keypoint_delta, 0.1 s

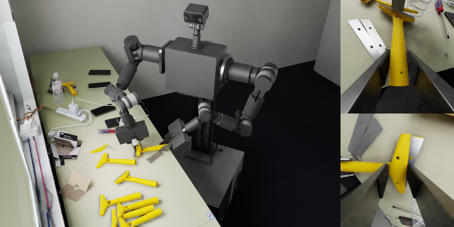R -170 1220 1461, 21 97 13, -96 23 -14, 30. L -40 1235 1491, -73 69 3, -20 -26 95, 27. Base. Camera 1258, 0 56 83, 100 0 0

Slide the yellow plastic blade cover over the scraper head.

R498500501495502496504499499 L500500500502503489498497511 B500500500
